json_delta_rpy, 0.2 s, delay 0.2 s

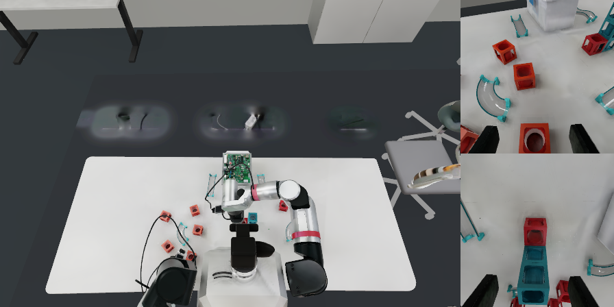R 312 -4 170, -1 -17 -98, 100 -3 0, 67. L 127 248 117, 79 -31 -53, -37 -93 0, 66. Camera -89 17 1425, 51 2 -86, 0 -100 -2

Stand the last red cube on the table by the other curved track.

{"right": {"position": {"x": 0.1, "y": -1.2, "z": -11.4}}, "left": {"grip": 0.78}}
